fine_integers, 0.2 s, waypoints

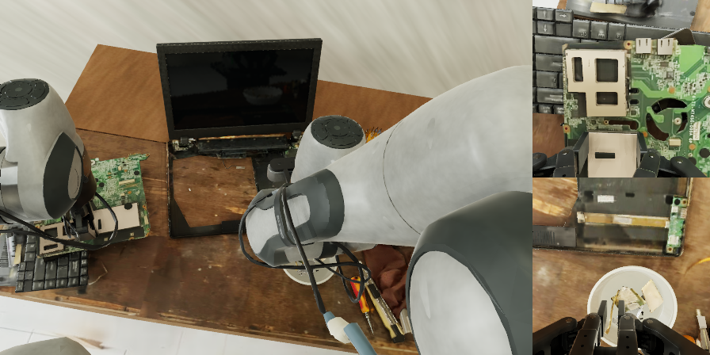R 375 -103 64, 1 1 -100, 27 -96 0, 16. L 357 297 78, 0 1 -100, 93 36 1, 53. Camera 4 -22 845, 55 0 -83, 11 -99 8
37541,-10297,6400,-31074,-4252,-95,1633,35709,29696,7762,-17780,-25871,-188,5273

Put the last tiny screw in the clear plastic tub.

39209,-6837,6264,-31311,-1789,38,1556,35716,29689,7766,-17759,-25870,-188,1346
